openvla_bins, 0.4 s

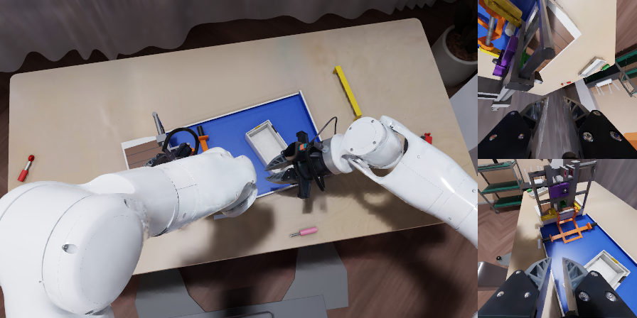R 76 33 914, -72 26 64, 2 -92 40, 18. L -201 28 824, -70 -3 72, -46 78 -42, 22. Camera 999, 0 -32 -95

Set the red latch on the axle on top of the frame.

174 129 131 127 158 121 56 128 128 128 128 128 128 64
